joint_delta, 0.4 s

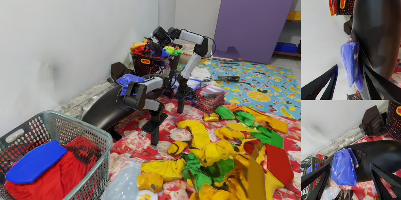R joints 45 62 80 -63 27 58, 244 -77 525, 76 13 -64, -20 -89 -42, 95. L joints -91 35 23 -33 -62 43, 146 48 372, 88 -35 -34, -34 4 -94, 60. Camera -442 953 957, 45 -70 -56, -84 -54 0

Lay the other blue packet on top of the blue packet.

R500500500500500500501 L504552648273525390501
